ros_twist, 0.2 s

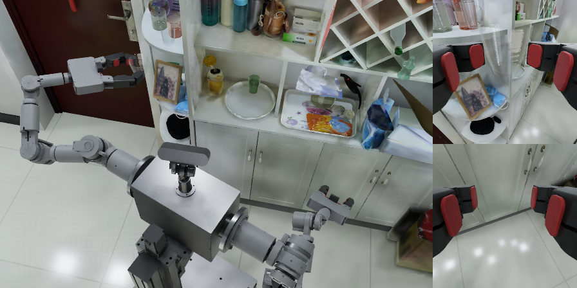R 715 -414 -522, 76 -2 -65, -2 -100 0, 106. L 509 567 -8, 81 -56 -18, -57 -82 -5, 53. Base. Head 22 28. Camera -463 -467 1315, 49 32 -81, 54 -84 0

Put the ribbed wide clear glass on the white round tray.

right_twist: {linear: {x: 0.000, y: 0.000, z: 0.000}, angular: {x: 0.00, y: 0.00, z: 0.00}}
right_gripper: {position: 0.106}
left_twist: {linear: {x: -0.031, y: -0.181, z: -0.217}, angular: {x: -0.02, y: -0.01, z: -0.16}}
left_gripper: {position: 0.043}
cmd_vel: {linear: {x: 0.000, y: 0.000}, angular: {z: 0.00}}
head: {pan: 0.00, tilt: 0.00}
